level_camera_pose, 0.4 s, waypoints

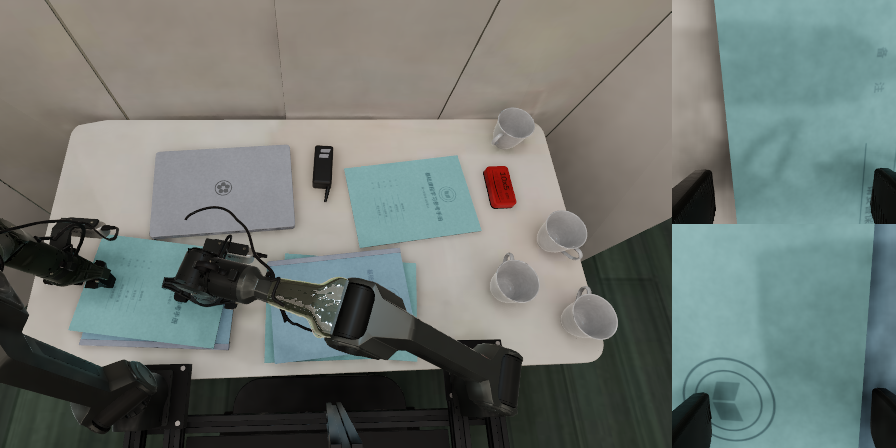R -214 837 184, -16 99 5, 98 16 -11, 66. L -456 836 215, 18 98 -1, 98 -18 -12, 68. Camera 864, 5 92 39, 100 -5 0
R446709296484599505598516489066 L386709304518598499598482488068

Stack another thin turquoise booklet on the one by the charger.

L387710304519598500598481489067
